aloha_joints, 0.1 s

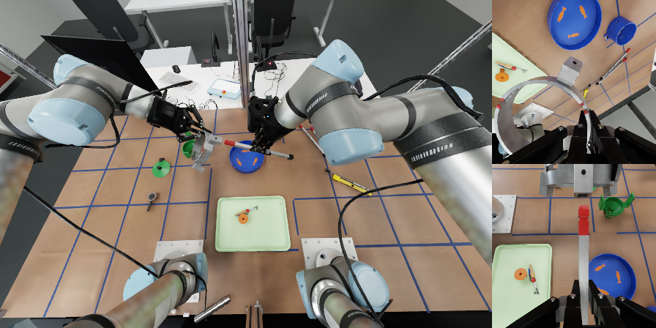R joints 101 -95 94 -97 -62 -77, 436 -29 389, 4 47 -88, 100 -2 3, 13. L joints -80 -87 -90 -102 46 -42, 482 129 424, 0 -71 -71, 82 -40 41, 6. Camera 182 -19 813, 41 4 -91, -2 -100 -5
[-1.404, -1.515, -1.579, -1.789, 0.795, -0.731, 0.07, 1.759, -1.660, 1.644, -1.697, -1.078, -1.341, 0.14]

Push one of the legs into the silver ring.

[-1.404, -1.515, -1.579, -1.789, 0.795, -0.731, 0.00, 1.768, -1.657, 1.632, -1.691, -1.079, -1.331, 0.00]
